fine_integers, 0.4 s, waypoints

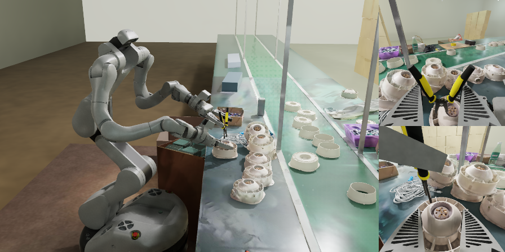R 551 76 61, 53 70 -47, 79 -61 -2, 94. L 543 113 181, 90 -19 -38, -21 -98 -1, 93. Camera 970 -1673 824, -32 88 -34, 94 34 0
55127,7629,6142,-21222,-10271,-12549,9437,54266,11312,18055,25030,-2759,16814,9344

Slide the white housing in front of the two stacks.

55089,9529,6419,-18685,-13047,-11183,7030,54192,11130,18429,25666,185,18133,9345
